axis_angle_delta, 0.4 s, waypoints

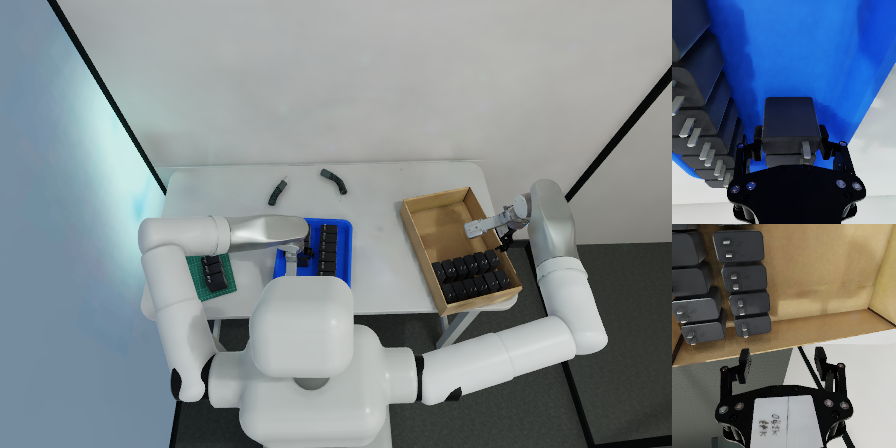R 454 -517 168, 21 2 -98, 95 24 21, 68. L 442 79 53, 23 -2 -97, 5 100 0, 56. Camera -164 -40 1218, 53 0 -85, 0 -100 0

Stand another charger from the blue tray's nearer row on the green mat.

right position: 0.0 0.0 0.0; gripper: 7.0
left position: -0.3 0.4 4.0; rotation: 0.09 0.23 0.97 0.5; gripper: 4.2
